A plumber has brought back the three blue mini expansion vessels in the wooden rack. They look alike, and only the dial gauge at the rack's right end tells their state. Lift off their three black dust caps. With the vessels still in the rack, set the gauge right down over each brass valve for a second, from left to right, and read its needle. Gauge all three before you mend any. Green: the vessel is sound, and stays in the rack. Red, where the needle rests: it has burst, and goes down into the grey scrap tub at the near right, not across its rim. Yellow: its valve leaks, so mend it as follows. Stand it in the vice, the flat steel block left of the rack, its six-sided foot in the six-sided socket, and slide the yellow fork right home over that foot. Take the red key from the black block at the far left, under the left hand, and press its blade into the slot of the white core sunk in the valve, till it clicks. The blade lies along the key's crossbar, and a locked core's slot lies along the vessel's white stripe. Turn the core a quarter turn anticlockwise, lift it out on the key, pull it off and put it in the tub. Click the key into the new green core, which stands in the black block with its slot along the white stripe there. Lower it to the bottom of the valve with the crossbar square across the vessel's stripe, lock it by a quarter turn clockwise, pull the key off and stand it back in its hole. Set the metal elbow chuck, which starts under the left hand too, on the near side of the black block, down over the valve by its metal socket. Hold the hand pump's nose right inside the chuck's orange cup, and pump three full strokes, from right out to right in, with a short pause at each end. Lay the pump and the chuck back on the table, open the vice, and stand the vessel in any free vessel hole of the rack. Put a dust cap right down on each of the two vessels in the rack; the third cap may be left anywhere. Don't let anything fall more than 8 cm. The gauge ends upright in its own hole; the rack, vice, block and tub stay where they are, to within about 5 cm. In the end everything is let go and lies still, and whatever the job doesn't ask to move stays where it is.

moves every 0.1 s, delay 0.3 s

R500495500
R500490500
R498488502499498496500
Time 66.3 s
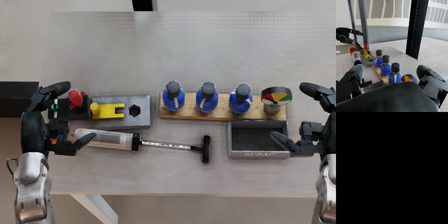C567 R546677328417501556556497583095e547672250 L449678330587502550450500587096e444674251

R497489504499496492500
R494495507498493486493
R491500508497491482493
R490503509496489479491
R490506509496489479493
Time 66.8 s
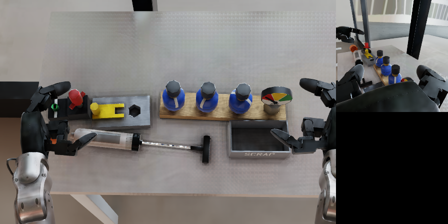C567 R546674329415506553553495585095e549671251 L449678330587502550450500587096e444674251

R490507509495490479491
R491507508495490479494
R491506509495490478491
R492507509495490478494
R492507509495490478491
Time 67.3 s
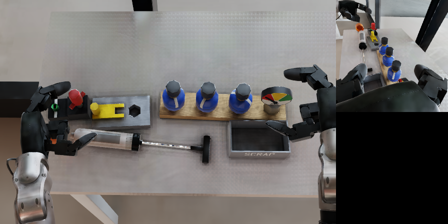C567 R541675333414535538535486593084e555668257 L449678330587502550450500587096e444674251

R493507509495490479493
R493506509496491479491
R494506509496491478494
R494506509496491478492
R494506510496491478494
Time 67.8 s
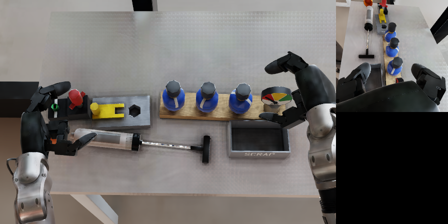C567 R536677337425563520514485598074e559662266 L449678330587502550450500587096e444674251

R494506510496491478491
R495505511496491478493
R496505511496491477491
R497505511496492478493
R500503507498495485500
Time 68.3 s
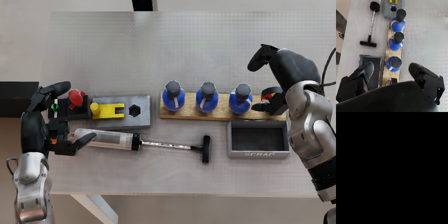C567 R531679341446584505493490599063e559656275 L449678330587502550450500587096e444674251

R499503506499496489500
R498502507500497490500
R498499509500497491500
R501501506500499494500
R502503505
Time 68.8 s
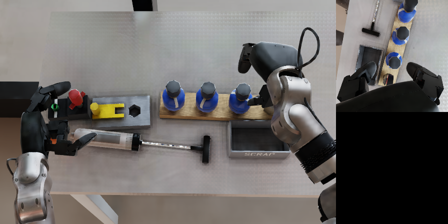C567 R529682343468595494480499598056e556652282 L449678330587502550450500587096e444674251

R502503505
R502500505
R503498505
R502496505
R502495505
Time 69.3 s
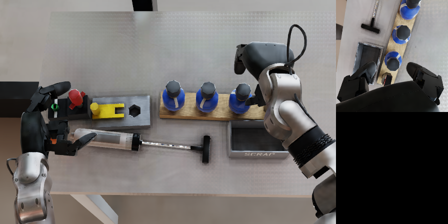C567 R528684344475596492477502597056e554652284 L449678330587502550450500587096e444674251

R502495505
R502495505
R501495505
R500495504
R500496502
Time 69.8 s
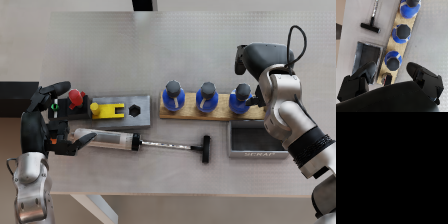C567 R528685344475597492477502597056e554652284 L449678330587502550450500587096e444674251

R500498501
hold
hold
hold
hold
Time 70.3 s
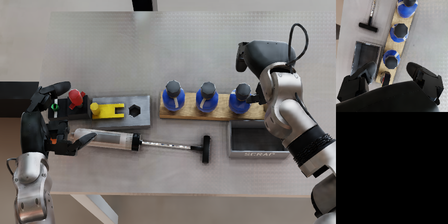C567 R529684345475597493478501598056e554652284 L449678330587502550450500587096e444674251

R499506499500499500500
R499512499
R498516498500498500500
R500514497
R501512497
R501512497
R500513497
R500514498
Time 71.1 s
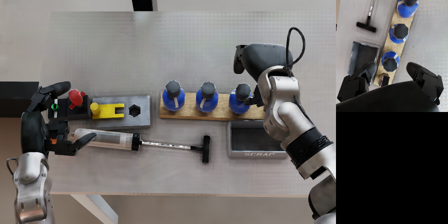C567 R528687345474597495476499597056e553653284 L449678330587502550450500587096e444674251

R500514498
R501512497
R501509497
R501506497
R501506497498499499462
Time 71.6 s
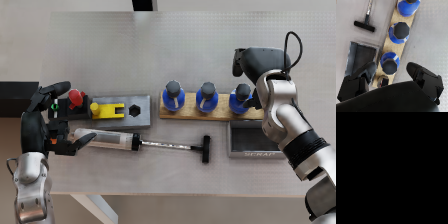C567 R528690346474597495476499597056e553654284 L449678330587502550450500587096e444674251

R500505497498499499462
R501505497498500499472
R500503498499500500487
R500503498499500500493
R500502498499500500493
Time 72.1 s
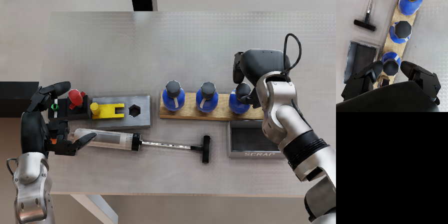C567 R528691345475597494476500597029e552654284 L449678330587502550450500587096e444674251

R500502498499500500493
R500502498
R500502499
R500502499
R500502499
R500502499
R500502499
R500502499
R500502499
R500502499
R500502499
R500502499
R500502499
R500502499
R500495499
R500488499
R500481499
R500476502
R499473504
R498471506504500501490
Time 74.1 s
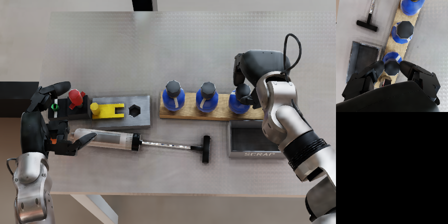C567 R528691344475597491476503597027e553654284 L449678330587502550450500587096e444674251

R501474505504501501490
R503477503504503501490
R508484497504506501490
R511488493504509500490
R518491485505514500490
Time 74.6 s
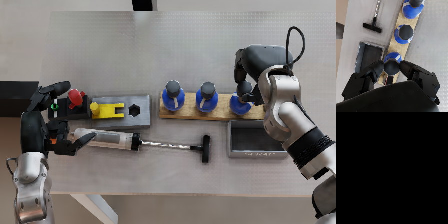C567 R528685343476596490476504597027e555652283 L449678330587502550450500587096e444674251

R523492480506518500490
R519490486506515500490
R519489486506516500490
R522491482506518499490
R522493484505516499490
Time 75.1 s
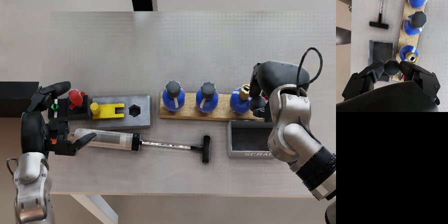C567 R534686334474596493493505600027e559654277 L449678330587502550450500587096e444674251

R522492484506516499490
R524493481505518499490
R522493483505516499490
R522493484506516499490
R525496481506518498490
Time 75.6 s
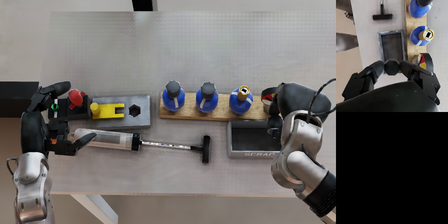C567 R542687324474597499516505599027e563656270 L449678330587502550450500587096e444674251

R523495484506516498490
R521502487506514498490
R520512487506513498490
R520517487505513498490e485521469
R515522496505508497490e479522474
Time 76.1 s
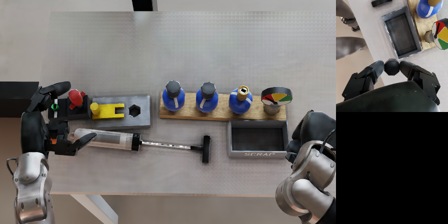C567 R551689313475597506539505592027e564659261 L449678330587502550450500587096e444674251

R512523504505504496490
R509524505504501496490
R507517505504500496490
R505515504503500498490
R504512504503500498490
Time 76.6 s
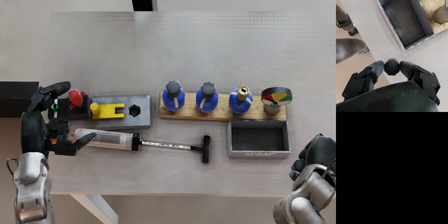C567 R555701308476596511551503586027e557667250 L449678330587502550450500587096e444674251

R504511503
R503508502
R503506502
R503505502
R503505502
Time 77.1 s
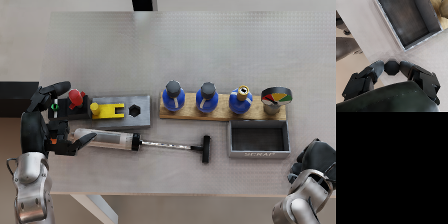C567 R556709308477597512551501586027e553670248 L449678330587502550450500587096e444674251

R502506502
R502505502
R502502502
R502500501
hold
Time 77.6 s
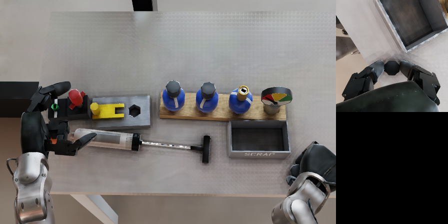C567 R556712308478597513551501586027e552670248 L449678330587502550450500587096e444674251

hold
R501500500500500500521
R501500500500500500521
R501500500500500500515
R501498502501500499511
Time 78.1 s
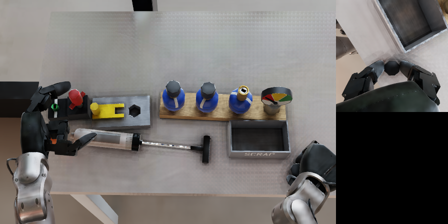C567 R556712309478597514551500586027e551671248 L449678330587502550450500587096e444674251

R501498502501500499508
R501498502501500499507
R501498502501500499506
R501498502501500499505
R500498501501500500505
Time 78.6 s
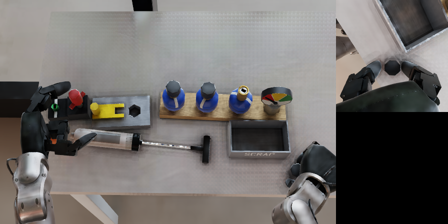C567 R556713308478597513551501586037e551671248 L449678330587502550450500587096e444674251

R500488501
R500478501
R500460499
R497448498
R493438502500498500505
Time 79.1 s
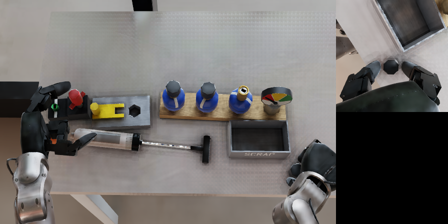C567 R557710309478597514552499586039e553669249 L449678330587502550450500587096e444674251

R488438504499497501505
R479458509498493501505
R472479514498491502505
R468492518498488501505
R480497512497492500505
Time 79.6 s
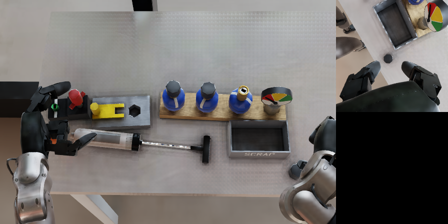C567 R555686312479597514548497588039e563661258 L449678330587502550450500587096e444674251

R480501513497491499506
R476503518498490499506e480514511
R469502524499487500505e473516513
R481501518499491499505
R483499520500491498506
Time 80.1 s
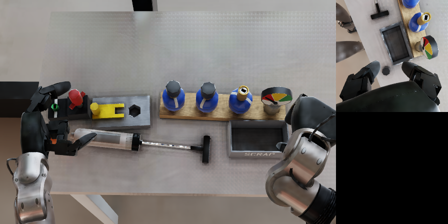C567 R543681319475596510534499594040e561658269 L449678330587502550450500587096e444674251

R477499522500489499506
R468500526499486500505
R478501519499490500505
R477502518498490500506
R474501521499489500506
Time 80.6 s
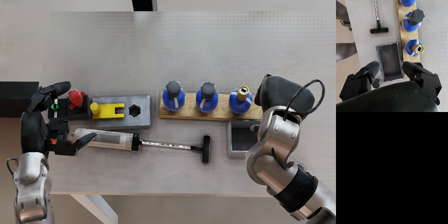C567 R531681329475597505516499599042e553662275 L449678330587502550450500587096e444674251

R469500525499487500505
R478502519499490500505
R481501516499492500506
R482500514499492501505
R481499514499492501505
